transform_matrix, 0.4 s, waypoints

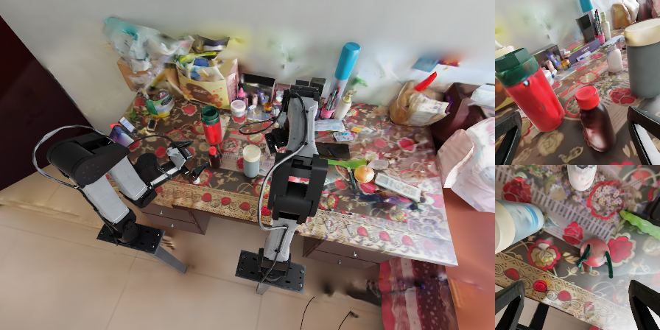R 354 -209 174, 9 7 -99, 50 -87 -1, 95. L 305 92 117, 82 -56 -10, -56 -78 -28, 97. Camera -123 -194 809, 52 12 -85, 23 -97 0
right matrix: 0.864 0.496 0.086 0.354 0.492 -0.868 0.066 -0.209 0.107 -0.014 -0.994 0.174; gripper: 0.095
left matrix: -0.076 -0.560 0.825 0.305 -0.289 -0.779 -0.556 0.092 0.954 -0.281 -0.102 0.117; gripper: 0.097

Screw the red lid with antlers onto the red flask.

right matrix: 0.829 0.560 0.008 0.349 0.560 -0.829 0.004 -0.241 0.009 0.001 -1.000 0.128
left matrix: -0.119 -0.737 0.666 0.316 -0.192 -0.641 -0.743 0.127 0.974 -0.216 -0.065 0.117; gripper: 0.098
